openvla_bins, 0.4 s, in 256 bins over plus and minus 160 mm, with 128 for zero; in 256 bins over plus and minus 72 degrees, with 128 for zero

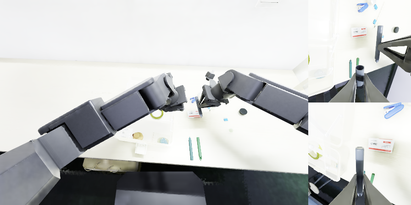R 198 12 579, -39 49 78, 92 15 37, 11. L 105 19 532, 55 40 74, 84 -30 -46, 12. Base. Camera 645, -1 -52 -86

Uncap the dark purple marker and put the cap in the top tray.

154 211 123 131 157 120 0 52 83 156 130 108 157 0 128 128 128
